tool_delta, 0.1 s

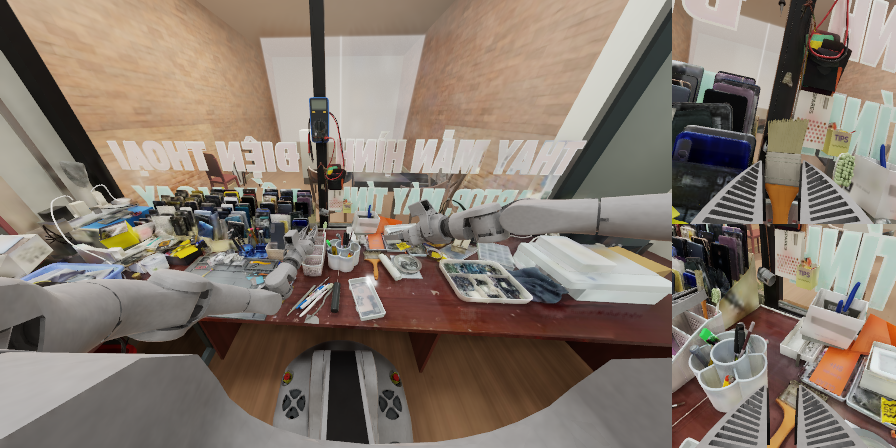R 211 411 616, -42 58 70, 86 0 52, 25. L -113 464 763, 22 -6 97, 95 -21 -23, 32. Base. Camera 618, 0 50 86, 100 0 0

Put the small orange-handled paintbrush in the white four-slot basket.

R500500500500500500501 L500500500500500500515 B500500500
